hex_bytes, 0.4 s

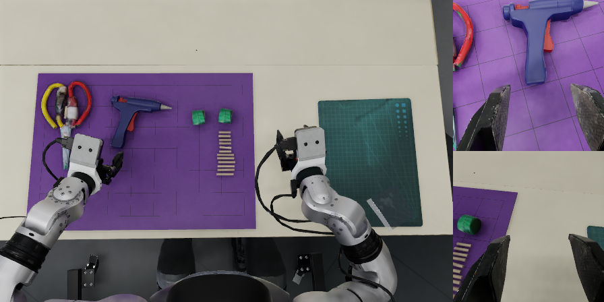R 146 748 174, -16 51 85, 98 0 18, 48. L -232 797 143, 18 72 67, 97 -1 -25, 50. Camera 864, 2 98 18, 100 -2 0

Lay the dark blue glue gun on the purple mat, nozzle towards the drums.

8008008008008008006527EC7EE75E80080080062F
